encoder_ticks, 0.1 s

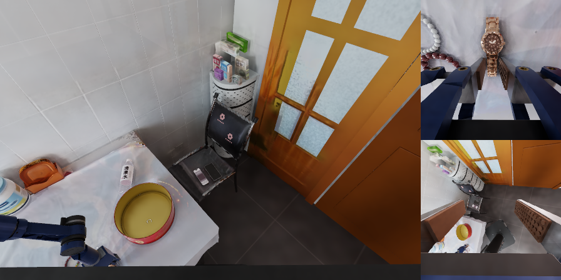R joints 98 -44 -148 -57 -145 -83, 247 -510 760, 55 0 -84, -54 -76 -36, 75. L joints 65 59 -68 134 -27 62, 186 425 18, 1 0 -100, 76 -65 1, 21. Torso joints 387. Base. Camera 26 1 1013, 66 1 -75, 0 -100 -1
3160,1548,367,1401,399,1107,75,2790,2722,1272,3572,1740,2757,21,387,0,0,2048

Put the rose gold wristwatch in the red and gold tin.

3160,1548,367,1401,399,1107,75,2784,2693,1223,3584,1723,2738,12,387,0,0,2048
